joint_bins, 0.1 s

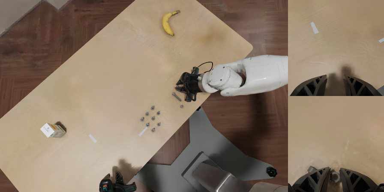R joints -22 -40 -10 -94 91 28 -21, 489 -136 30, 47 27 -84, 51 -86 1, 12. L joints 6 -3 15 -115 -83 41 4, 408 303 132, 46 -22 -86, -44 -90 0, 21. Camera 409 138 892, 17 -15 -97, -69 -73 -1

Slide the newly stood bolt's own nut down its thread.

124 128 128 115 125 117 117 19 128 128 128 128 128 128 128 68
